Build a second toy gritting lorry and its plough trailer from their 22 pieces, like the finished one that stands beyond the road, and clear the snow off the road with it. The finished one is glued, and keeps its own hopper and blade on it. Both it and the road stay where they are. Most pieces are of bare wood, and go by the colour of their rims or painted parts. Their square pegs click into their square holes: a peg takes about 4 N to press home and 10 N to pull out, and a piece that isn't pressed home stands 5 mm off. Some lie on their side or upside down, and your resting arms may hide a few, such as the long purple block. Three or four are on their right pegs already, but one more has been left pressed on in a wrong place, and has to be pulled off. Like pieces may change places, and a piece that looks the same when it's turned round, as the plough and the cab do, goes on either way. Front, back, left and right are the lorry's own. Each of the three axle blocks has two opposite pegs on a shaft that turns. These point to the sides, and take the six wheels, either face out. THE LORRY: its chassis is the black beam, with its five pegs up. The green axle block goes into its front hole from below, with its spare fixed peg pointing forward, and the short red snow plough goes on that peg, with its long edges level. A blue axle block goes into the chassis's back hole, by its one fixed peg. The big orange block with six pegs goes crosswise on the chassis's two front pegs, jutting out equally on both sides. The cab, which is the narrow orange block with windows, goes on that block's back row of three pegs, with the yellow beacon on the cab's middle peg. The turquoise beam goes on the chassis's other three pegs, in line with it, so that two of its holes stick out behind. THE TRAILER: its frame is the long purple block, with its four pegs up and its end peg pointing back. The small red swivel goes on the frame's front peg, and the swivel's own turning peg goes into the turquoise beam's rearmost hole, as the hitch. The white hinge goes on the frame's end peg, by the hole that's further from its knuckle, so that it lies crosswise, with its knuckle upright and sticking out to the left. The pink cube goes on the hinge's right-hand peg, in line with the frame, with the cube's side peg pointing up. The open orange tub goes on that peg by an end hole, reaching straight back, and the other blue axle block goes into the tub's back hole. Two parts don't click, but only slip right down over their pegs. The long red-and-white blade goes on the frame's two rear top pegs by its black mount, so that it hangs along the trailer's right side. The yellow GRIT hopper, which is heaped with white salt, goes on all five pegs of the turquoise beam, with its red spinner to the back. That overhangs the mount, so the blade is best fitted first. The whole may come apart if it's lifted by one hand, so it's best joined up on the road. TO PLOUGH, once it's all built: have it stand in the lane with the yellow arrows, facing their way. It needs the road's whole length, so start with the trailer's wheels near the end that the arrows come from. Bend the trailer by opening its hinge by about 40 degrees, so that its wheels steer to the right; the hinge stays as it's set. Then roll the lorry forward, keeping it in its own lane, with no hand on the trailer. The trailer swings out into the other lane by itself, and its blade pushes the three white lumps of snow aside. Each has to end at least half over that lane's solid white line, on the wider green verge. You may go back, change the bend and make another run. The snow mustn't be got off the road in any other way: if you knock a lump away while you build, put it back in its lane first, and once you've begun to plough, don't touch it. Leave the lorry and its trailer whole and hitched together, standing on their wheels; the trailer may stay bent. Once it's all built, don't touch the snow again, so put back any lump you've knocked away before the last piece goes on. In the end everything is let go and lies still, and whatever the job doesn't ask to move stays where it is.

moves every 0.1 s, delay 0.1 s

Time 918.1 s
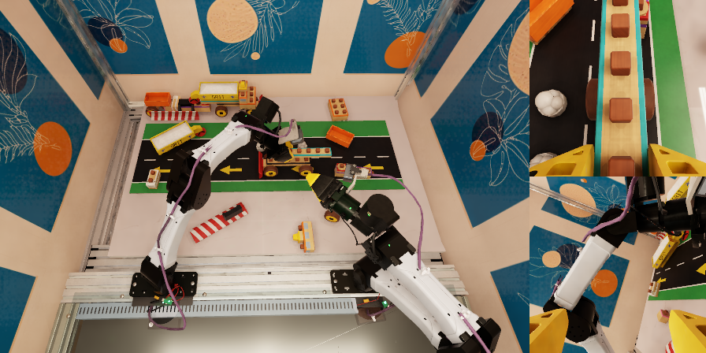C560 R529664345427497568523593529065 L525708394570572501502500400031

R500503500
R500503500
R500503500
R500502500
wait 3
